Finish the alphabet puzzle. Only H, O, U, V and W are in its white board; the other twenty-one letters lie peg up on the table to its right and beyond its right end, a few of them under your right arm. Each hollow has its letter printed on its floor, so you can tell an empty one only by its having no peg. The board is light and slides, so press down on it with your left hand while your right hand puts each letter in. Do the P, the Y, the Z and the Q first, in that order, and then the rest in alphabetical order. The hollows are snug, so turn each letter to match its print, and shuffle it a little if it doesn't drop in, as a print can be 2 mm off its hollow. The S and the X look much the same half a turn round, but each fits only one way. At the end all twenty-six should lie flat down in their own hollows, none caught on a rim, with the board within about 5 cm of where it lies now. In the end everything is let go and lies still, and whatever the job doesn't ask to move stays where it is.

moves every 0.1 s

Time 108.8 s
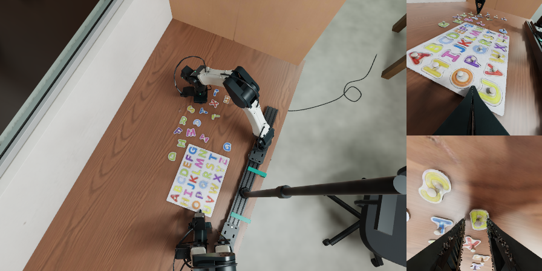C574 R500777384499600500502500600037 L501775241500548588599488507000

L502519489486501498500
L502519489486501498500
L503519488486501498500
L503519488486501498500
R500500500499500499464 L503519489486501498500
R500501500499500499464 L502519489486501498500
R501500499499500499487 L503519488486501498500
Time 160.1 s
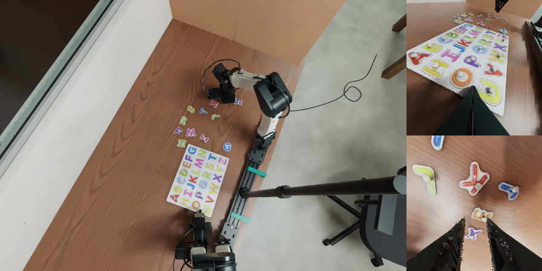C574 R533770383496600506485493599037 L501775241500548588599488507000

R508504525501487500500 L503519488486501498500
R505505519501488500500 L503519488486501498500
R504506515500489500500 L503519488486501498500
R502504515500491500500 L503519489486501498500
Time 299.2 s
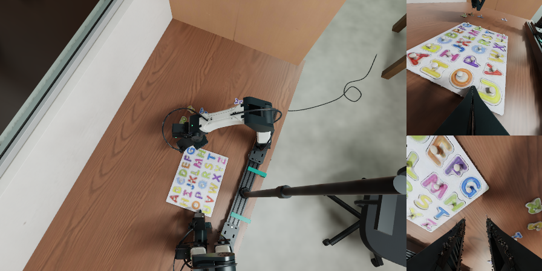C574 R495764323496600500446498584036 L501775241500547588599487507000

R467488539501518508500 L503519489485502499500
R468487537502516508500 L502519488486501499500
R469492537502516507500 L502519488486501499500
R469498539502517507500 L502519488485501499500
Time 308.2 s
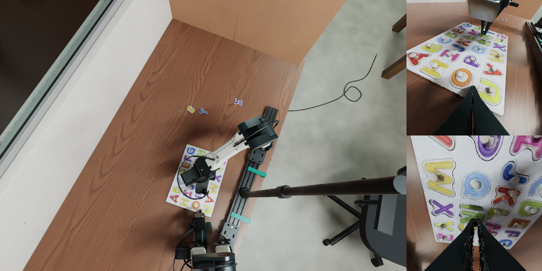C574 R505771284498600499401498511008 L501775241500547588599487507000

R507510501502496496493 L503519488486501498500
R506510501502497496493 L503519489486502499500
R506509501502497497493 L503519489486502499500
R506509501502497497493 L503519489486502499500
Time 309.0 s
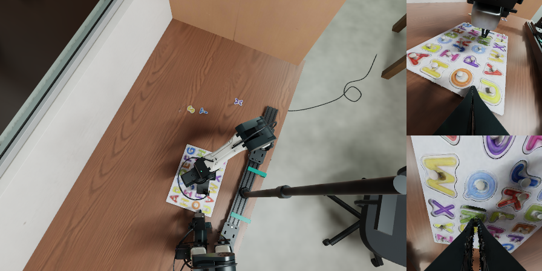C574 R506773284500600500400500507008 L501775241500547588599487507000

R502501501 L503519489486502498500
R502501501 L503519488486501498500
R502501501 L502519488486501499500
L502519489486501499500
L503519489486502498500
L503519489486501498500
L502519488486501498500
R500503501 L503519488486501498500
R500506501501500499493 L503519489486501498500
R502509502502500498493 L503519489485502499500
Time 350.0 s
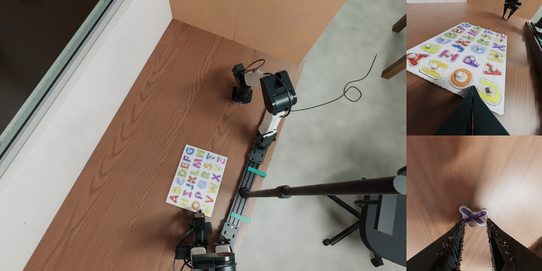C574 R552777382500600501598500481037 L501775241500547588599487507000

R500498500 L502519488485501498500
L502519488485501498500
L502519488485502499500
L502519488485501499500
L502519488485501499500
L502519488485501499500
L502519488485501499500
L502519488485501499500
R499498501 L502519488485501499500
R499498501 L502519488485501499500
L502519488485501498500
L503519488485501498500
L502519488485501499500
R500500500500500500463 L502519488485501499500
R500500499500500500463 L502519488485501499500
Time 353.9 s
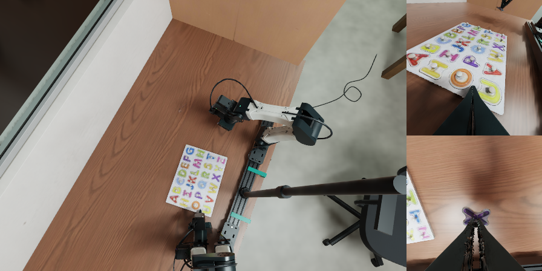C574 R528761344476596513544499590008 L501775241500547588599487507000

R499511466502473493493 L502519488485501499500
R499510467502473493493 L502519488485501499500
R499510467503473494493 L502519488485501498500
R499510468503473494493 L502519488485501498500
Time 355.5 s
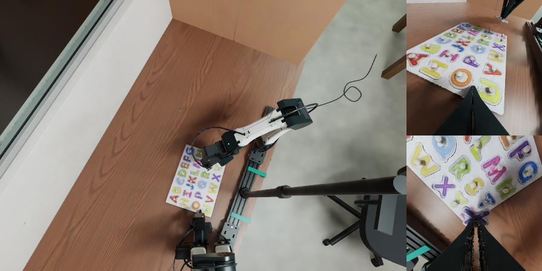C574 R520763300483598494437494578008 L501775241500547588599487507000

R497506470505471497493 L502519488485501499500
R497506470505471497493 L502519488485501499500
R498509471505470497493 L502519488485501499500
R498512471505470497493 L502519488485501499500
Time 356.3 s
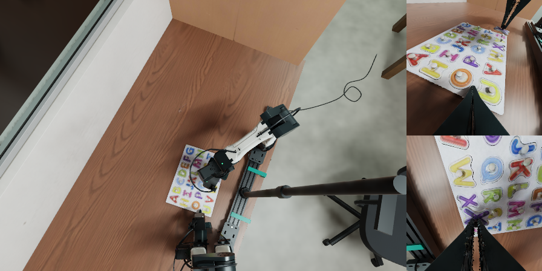C574 R519766284491599494409494541008 L501775241500547588599487507000

R502514488504485496493 L502519488485501499500
R503514494504487495493 L502519488485501499500
R504515496505488495493 L502519488485501499500
R505516496505488495493 L502519488485501499500
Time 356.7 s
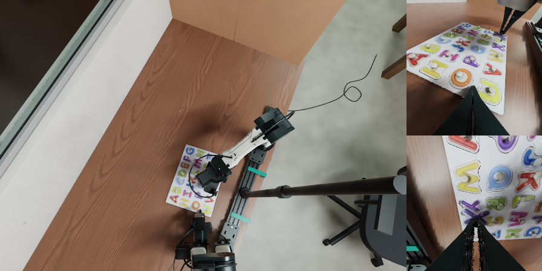C574 R518768282495600496405496532008 L501775241500547588599487507000

R506516497504488495493 L502519488485501498500
R506515498504488495493 L502519488485501498500
R505515498504488495493 L502519488485501499500
R505513498504490496493 L502519488485501499500
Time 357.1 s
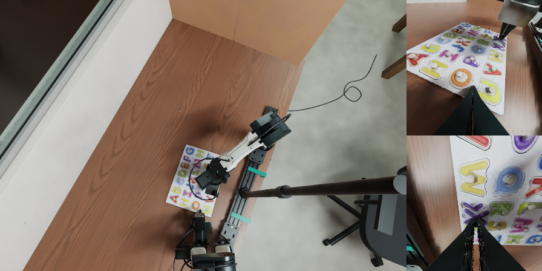C574 R519771281498600498403499525008 L501775241500547588599487507000

R505511499503493497493 L502519488485501499500
R504508499503494497493 L502519488485501499500
R504508500503495497493 L502519488485501499500
R504508500502496498493 L502519488485501498500
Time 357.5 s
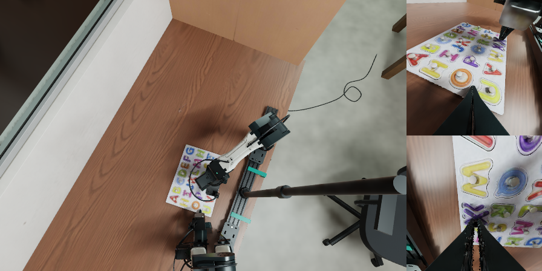C574 R519772281499600498402499522008 L501775241500547588599487507000

R504508500502496498493 L502519488485501499500
R504507501502497498493 L502519488485501499500
R503505502502498498493 L502519488485501499500
R502503501 L502519488486501499500
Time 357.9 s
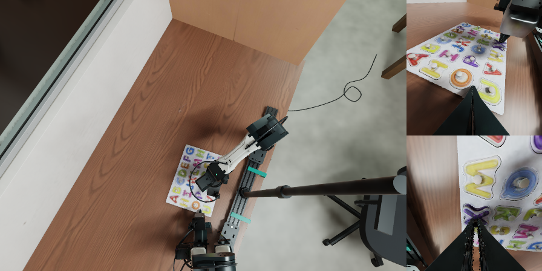C574 R520773281501600500402501519008 L501775241500547588599487507000

L502519488485501499500
L503519489485502498500
L503519489485501498500
L502519488485501499500
R500503501501503500493 L502519488485501498500
R500505501501506499493 L503519488486501498500
R502507502502506498493 L502519488486501499500
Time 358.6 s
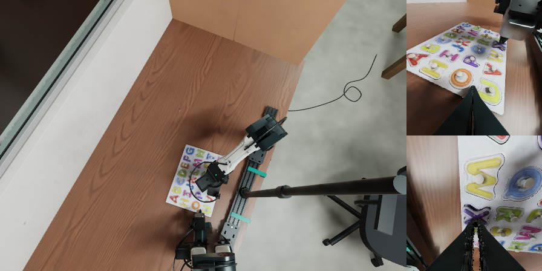C574 R521774281503600501402502520008 L501775241500547588599487507000

R502508502502505498493 L502519489485502499500
R502507502502504498493 L503519489485502499500
R501503500501504499493 L502519488486501498500
R500501500500503500493 L502519488486501499500
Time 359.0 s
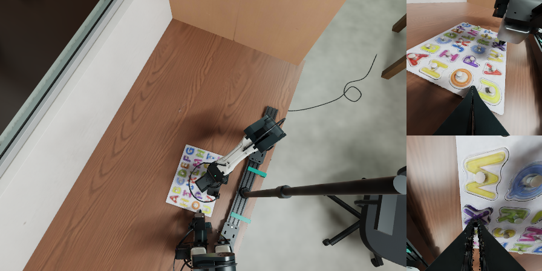C574 R521775281504600502402503521008 L501775241500547588599487507000

R500501500500503500493 L502519489486502499500
R500502500500503500493 L503519489485502498500
R500501500500503500493 L503519489485501498500
R500502500500503500493 L502519488486501499500
L502519488486501499500
L503519489486502498500
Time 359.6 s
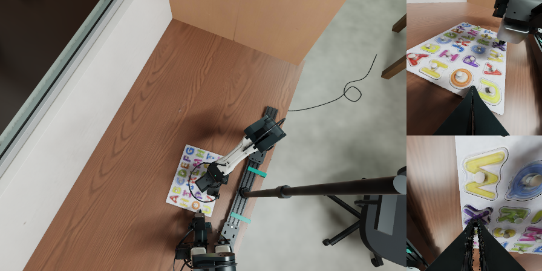C574 R521775281504600502403503522008 L501775241500547588599487507000

L503519489486502498500
L502519489486501499500
R497501499500502501493 L502519488485501499500
R494501497499502503493 L503519488486501498500
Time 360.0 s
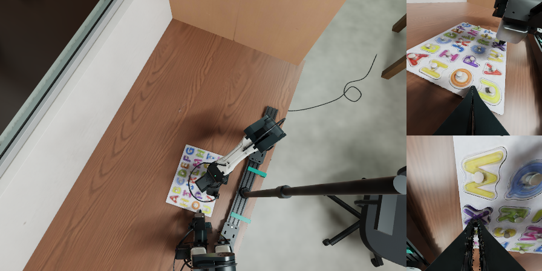C574 R521775281504600502403503524008 L501775241500547588599487507000

R493501496498501503493 L503519488486501498500
R491502495498500504493 L502519489485502499500
R489502494497500505493 L503519489486502499500
R489502493497500505493 L502519488486501499500
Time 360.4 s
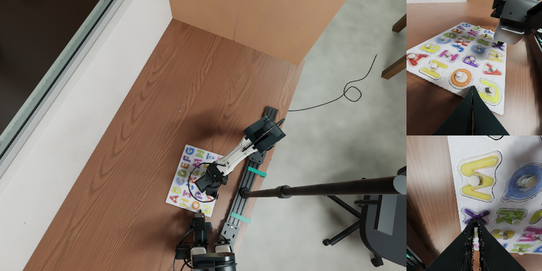C574 R520776281502600501403502525008 L501775241500547588599487507000

R494501496498500503493 L503519488485501498500
R497502498499500501493 L503519489485502498500
R499502499500500500493 L502519489486502499500
R500501500 L502519488486501499500
R502501501501500499493 L502519488485501499500
R502501501 L503519489485501498500
R502501501 L502519489486502498500
R502501501 L503519488486501498500
R502501501 L502519488485501499500
R502501501 L502519489485502499500
R502501501 L502519488485502499500
R502501500 L502519488486501499500
R502501501 L502519488486501499500
R501500500500500500520 L501504493492501499500
R500500500500500500520 L501490499498501500500
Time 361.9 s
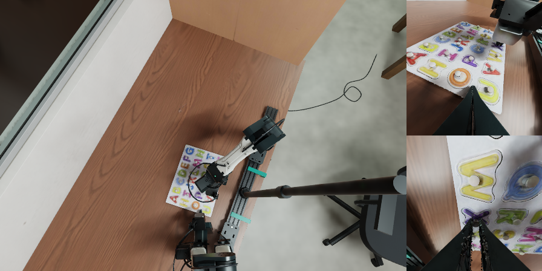C574 R520776281503600502403502525019 L503775241501549587599484507000

R499499500500500501515 L498485501500501502500
R494487497497500505500 L492472502502500505500
R490477494494500509500 L490459503504499504500
R488468492492499511500 L484458498504497503500
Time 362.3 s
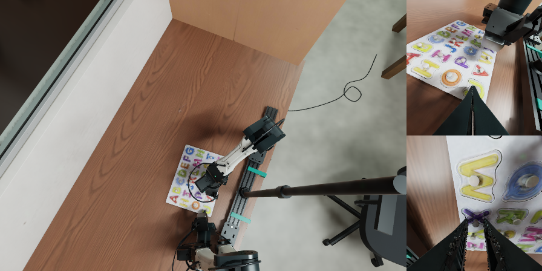C574 R520775280501600501403500526027 L506769240505552586597479508000

R486462491491499513500 L480464494504494501500
R485458494491499509533 L482469490504493498500
R483455497492499504533 L483471489503493498500
R479453498491499503515 L483473489502494500500
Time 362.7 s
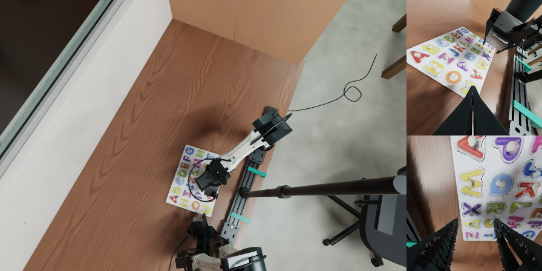C574 R517765280496600496404497526059 L505760237505549587593465515000

R477455496490498503500 L484477490502495501500
R482460496490497503500 L485480491501496502500
R487469495492497503500 L485485494501497504500
R489472496492497503500 L486486495501497504500
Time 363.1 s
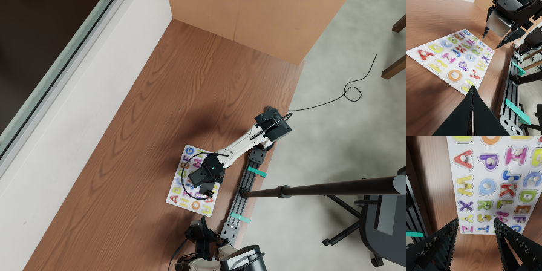C574 R512758279497600492404499527059 L505757235504550587590461518000

R490473497493498503500 L487486495502497502500
R489473498493498503500 L487485495502496502500
R490475498493498503500 L486487495501497503500
R491476498493498503500 L487487496501497504500
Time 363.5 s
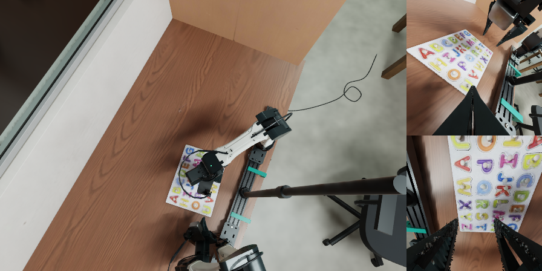C574 R511754279498599490404500527059 L505755234505549587588457520000

R492477498494498503500 L487487496501497504500
R492477498494498503500 L487487496501496503500
R492478498494498503500 L486488496501497504500
R493482498495498503500 L487489497501497505500
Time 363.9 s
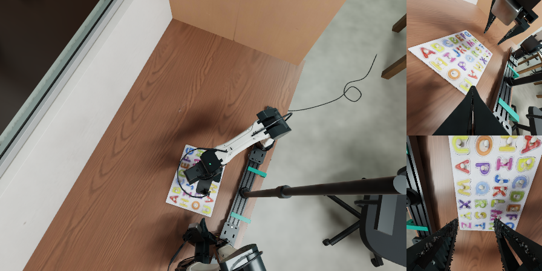C574 R509751279498599488404501527059 L504753233504549587587455521000

R495485498495498503500 L488491497501498505500
R496487499496498502500 L488491498501498505500
R496487499496498502500 L489491498501498505500
R496487499496498502500 L489492498501498505500
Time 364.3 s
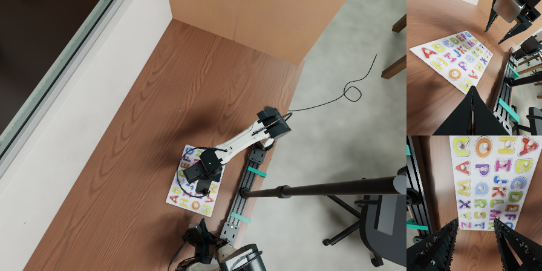C574 R509750279498599487403501526059 L504753233504549587587455522000

R496489499496498503500 L489492498501499505500
R499492499497499502500 L490493499501499505500
R499493499 L493495500501499503500
R500495499 L496496501
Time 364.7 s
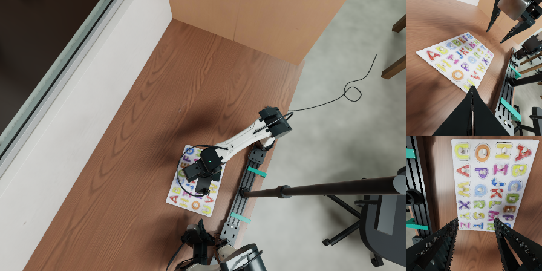C574 R508748279497599484403501525059 L502752232502549587588458522000

R499497500 L497497501
L498498501
L498498501
hold
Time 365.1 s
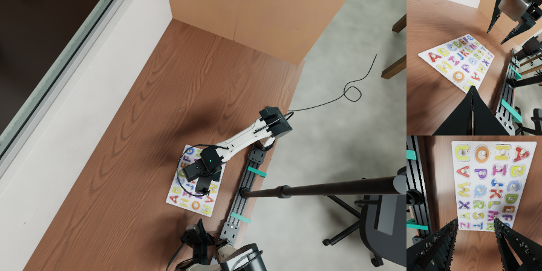C574 R508747279496599484403500525059 L501751232501548587588458522000

hold
hold
hold
hold
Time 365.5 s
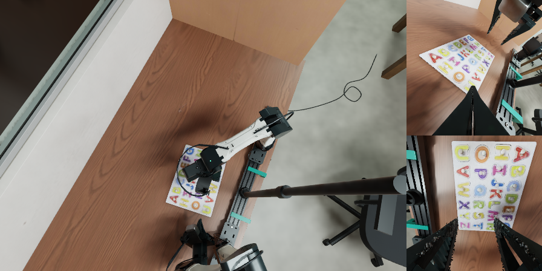C574 R508747279496599484403500525059 L501751232501548588588459522000

hold
hold
hold
hold
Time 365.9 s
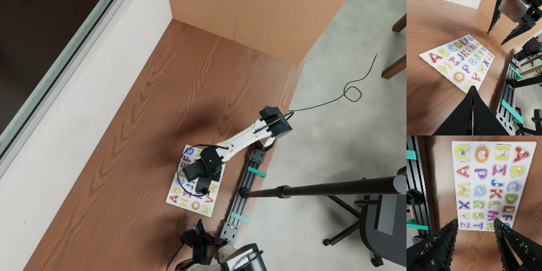C574 R508747279496599484403500525059 L501751232501548588588458522000

hold
hold
hold
hold
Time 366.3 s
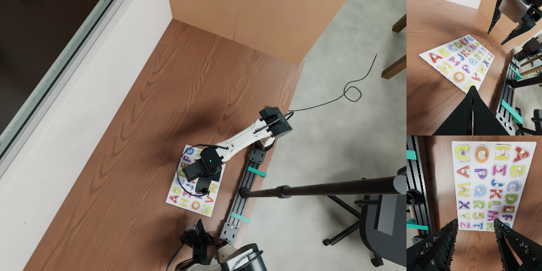C574 R508747279496599484403500525059 L501751232501548588588458523000

done
